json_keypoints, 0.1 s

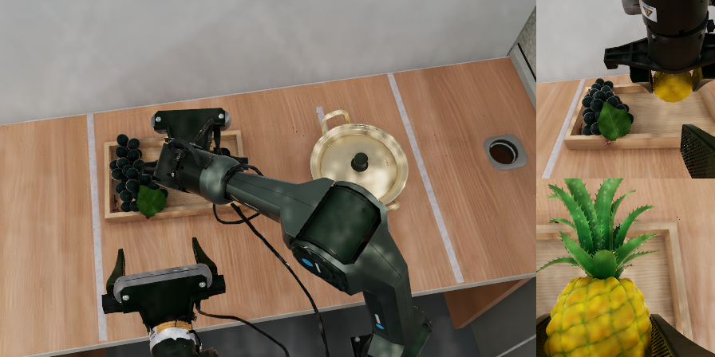R 347 101 88, 45 -6 -89, -10 -100 1, 57. L 175 171 155, 96 9 -28, 6 -99 -12, 100. Camera -127 55 973, 44 -7 -90, -15 -99 0
{"right": {"points": [292.4, 108.0, 194.7, 350.8, 139.4, 87.5, 343.2, 62.8, 88.6]}, "left": {"points": [60.5, 159.8, 188.4, 179.0, 111.9, 147.9, 171.4, 230.5, 162.3]}}

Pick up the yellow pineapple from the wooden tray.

{"right": {"points": [293.0, 105.1, 195.6, 348.3, 118.6, 88.3, 345.5, 81.9, 88.6]}}
